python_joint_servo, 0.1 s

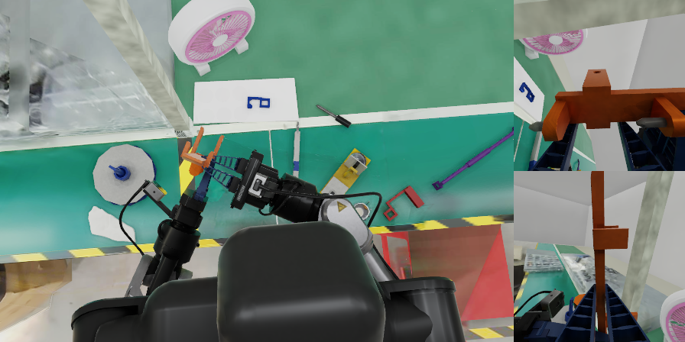R joints 7 -17 27 -116 77 -34 -13, 302 92 286, 44 89 13, 87 -45 18, 11. L joints 24 19 -25 -100 -6 -38 -2, 314 88 196, 87 -45 18, -22 -4 97, 49. Camera 129 3 1147, 17 -1 -99, -8 -100 0
right.servo_j([0.116, -0.296, 0.477, -2.027, 1.341, -0.595, -0.233])
right.gripper.move(0.011)
left.servo_j([0.421, 0.338, -0.439, -1.754, -0.109, -0.671, -0.040])
left.gripper.move(0.049)

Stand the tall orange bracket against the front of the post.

right.gripper.move(0.000)
left.servo_j([0.412, 0.336, -0.441, -1.755, -0.109, -0.661, -0.043])
left.gripper.move(0.050)
